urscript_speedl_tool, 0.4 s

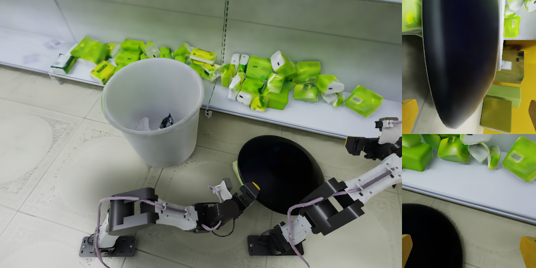R 547 672 438, -1 54 84, 100 1 1, 94. L 177 857 318, 75 28 60, 25 -96 14, 93. Camera 981, -1 82 57, 100 1 0

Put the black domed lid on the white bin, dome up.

speedl(in_tool([0.000, 0.000, 0.000, 0.00, 0.00, 0.00]), a=5) # right
rq_move(0) # right
speedl(in_tool([0.000, -0.001, 0.001, 0.01, 0.01, 0.02]), a=5) # left
rq_move(0) # left
